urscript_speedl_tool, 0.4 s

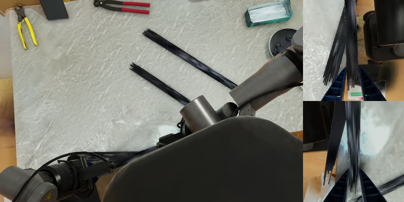R 129 861 82, 0 100 0, -35 0 94, 21. L -174 861 -28, 35 93 13, 34 0 -94, 26. Camera 877, 0 97 22, 100 0 0

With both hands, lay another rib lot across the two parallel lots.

speedl(in_tool([-0.032, 0.034, -0.045, -0.01, 0.00, -0.09]), a=5) # right
rq_move(255) # right
speedl(in_tool([0.050, 0.000, -0.029, 0.04, 0.00, -0.08]), a=5) # left
rq_move(255) # left
